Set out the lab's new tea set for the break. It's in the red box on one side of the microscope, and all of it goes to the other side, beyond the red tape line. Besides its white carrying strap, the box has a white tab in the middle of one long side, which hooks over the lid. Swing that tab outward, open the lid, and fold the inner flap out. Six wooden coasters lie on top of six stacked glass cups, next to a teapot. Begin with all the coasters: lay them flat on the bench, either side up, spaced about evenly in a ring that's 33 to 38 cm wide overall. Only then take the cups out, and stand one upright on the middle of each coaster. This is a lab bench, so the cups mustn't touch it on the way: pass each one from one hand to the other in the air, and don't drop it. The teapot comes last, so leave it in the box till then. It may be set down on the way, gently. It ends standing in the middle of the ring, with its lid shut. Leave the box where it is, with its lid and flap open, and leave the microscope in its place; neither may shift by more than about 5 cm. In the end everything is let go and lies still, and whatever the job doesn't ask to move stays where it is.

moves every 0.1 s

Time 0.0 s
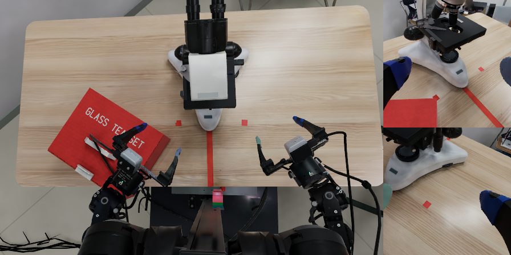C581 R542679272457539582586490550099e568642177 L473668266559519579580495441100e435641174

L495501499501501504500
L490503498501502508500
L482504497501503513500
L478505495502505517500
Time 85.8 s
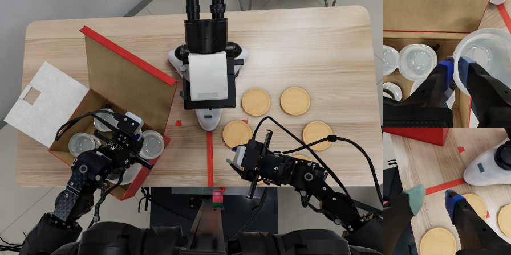C581 R512682254428565524531500595024e585636201 L455683266525588540585500447005e417638197

R488494499501493501500 L531499498501509500496
R486492500502492502500 L541499496501512499496
R489493500501495502500e502499514 L527498499502508499496
R490496500501495502500e503499515 L526499502502507499496
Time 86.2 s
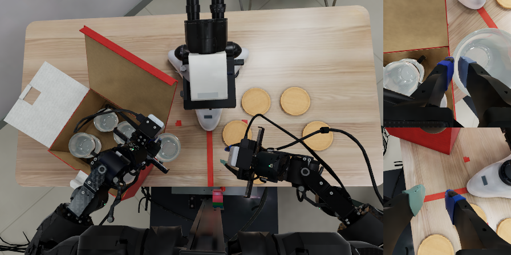C581 R508679253424563518523499597024e585638205 L467683265530588538578501437005e420644202

R489498500501493501500 L531502504502508500496
R487498500501493501500 L541503503501510499496
R491499501500496501500 L525501503501506500496
R492500500500497501500e501499512 L522501504501505499496
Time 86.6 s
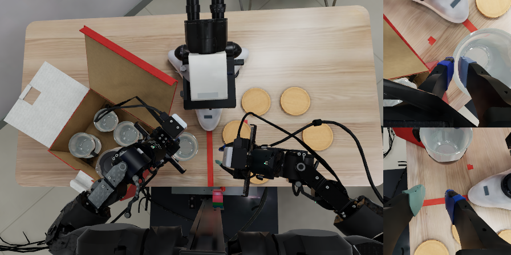C581 R504678253423562513514497599024e584639209 L478684267533587536570502429005e425650209

R493501500500497501500e502497513 L522502505501506500496
R493501500500496501500 L525502503501506500496e510508518
R496502501 L520502503501505500496e507504516
R496501500500498500500 L516501503501504500496
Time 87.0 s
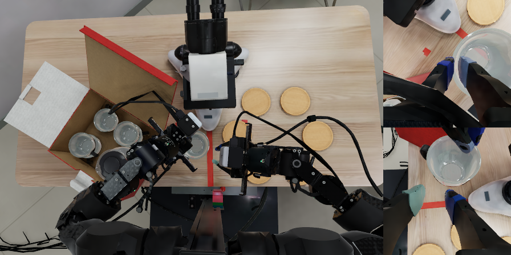C581 R503678253422562510510497599024e584639213 L487685268536587534565503424005e429653215

R496501499e502496509 L510500502
R496502500500498501500e502495510 L508500501501502500496
R497503501 L507501501
R498504501500499500500 L509500502500502500496e500498510
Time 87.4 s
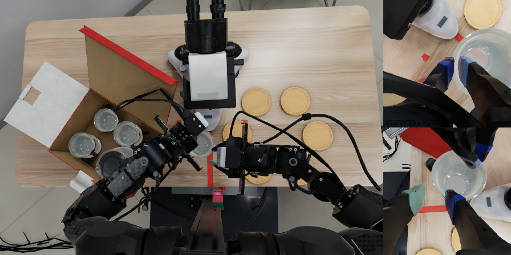C581 R501678253421560508508497600024e584639215 L490685268536587534563505422005e431654217

R497503500501498500500 L508500502e499497511
R497503500e501497508 L507500502501502500496
R495502500e501497510 L506501501
R497502501 L505500501500502500496
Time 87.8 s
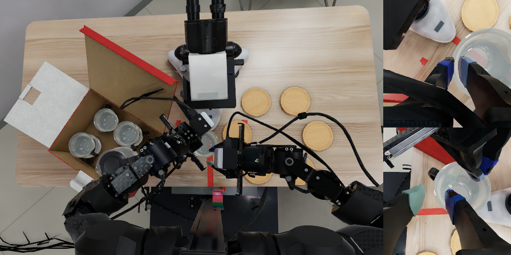C581 R499678252420560507506496600024e584638217 L493686269537587534561505421005e432654220

R500502501 L503499501
R501502502
R501502501
R501502501
R501502501
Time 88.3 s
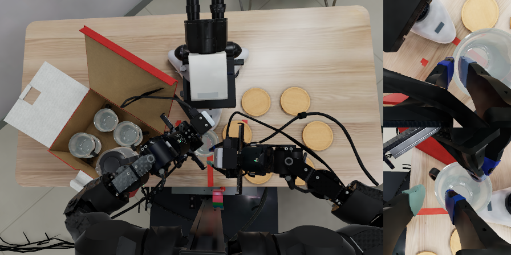C581 R499678253420560507506496600024e584638218 L493686269536587534561505421005e432654220

hold
hold
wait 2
R495504501500499500500
R492507501
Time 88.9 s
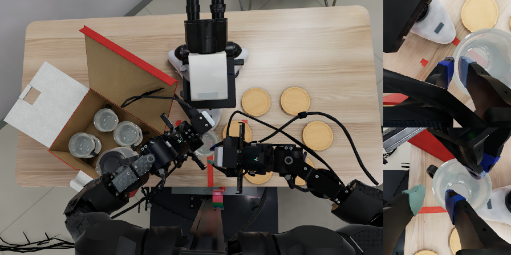C581 R499680253421561507506496600024e584639218 L493686269537587533560505420005e432654220

R490508501
R491506500
R493506500e497501508
R495506501e499499509
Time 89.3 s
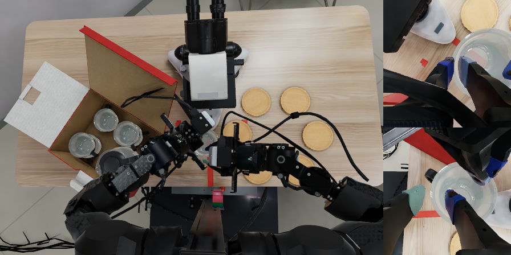C581 R496682253421561506506497600024e582641220 L493686269537587533560505420005e432654220

R496506501
R496507501
R495504500
R497502499500500500475
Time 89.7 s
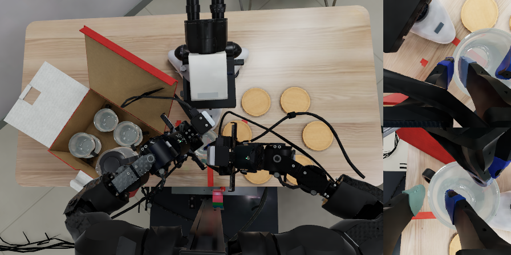C581 R495684254421561507506496600018e581641221 L493686269537587533560505420005e432654220

R498501499500500500475
R498500498500499500488
R500501502500501500495 L498500501
R500501502500501500495
